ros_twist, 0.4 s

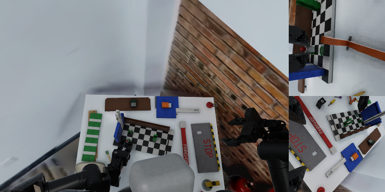R 352 -354 229, 21 55 -81, 85 -52 -13, 92. L 328 123 64, 71 -18 -68, 21 98 -4, 15. Camera 75 47 1248, 41 -1 -91, 1 -100 2

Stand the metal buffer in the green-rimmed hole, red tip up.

right_twist: {linear: {x: 0.000, y: 0.000, z: 0.000}, angular: {x: 0.00, y: 0.00, z: 0.00}}
right_gripper: {position: 0.092}
left_twist: {linear: {x: 0.011, y: 0.001, z: -0.027}, angular: {x: 0.07, y: 0.05, z: 0.02}}
left_gripper: {position: 0.000}
